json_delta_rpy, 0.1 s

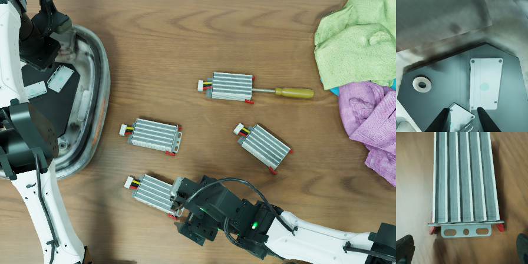R 162 43 38, 27 59 -76, 91 -42 -1, 83. L 462 360 130, 3 1 -100, -48 -88 -2, 21. Camera 30 27 906, 33 -1 -94, 0 -100 1

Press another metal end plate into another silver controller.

{"right": {"grip": 0.93}, "left": {"position": {"x": -0.8, "y": -0.4, "z": -0.1}, "grip": 0.25}}
